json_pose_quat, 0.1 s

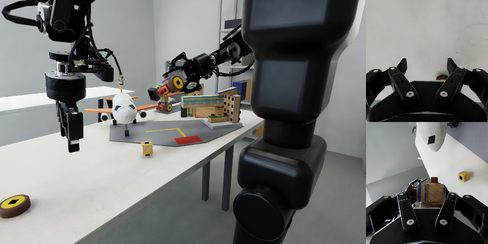R 351 85 219, 36 85 -39, -40 -24 -89, 59. L 368 416 106, 20 3 -98, -96 20 -19, 77. Camera -131 587 296, 62 -73 -29, -77 -64 0
{"right": {"position": [0.351, 0.085, 0.219], "rotation": [0.550, -0.786, 0.278, -0.036], "gripper": 0.059}, "left": {"position": [0.368, 0.416, 0.106], "rotation": [0.085, -0.631, 0.769, -0.050], "gripper": 0.077}}

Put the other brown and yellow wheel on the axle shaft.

{"right": {"position": [0.353, 0.083, 0.223], "rotation": [0.555, -0.796, 0.236, -0.060], "gripper": 0.019}, "left": {"position": [0.363, 0.448, 0.095], "rotation": [0.093, -0.622, 0.777, -0.017], "gripper": 0.078}}
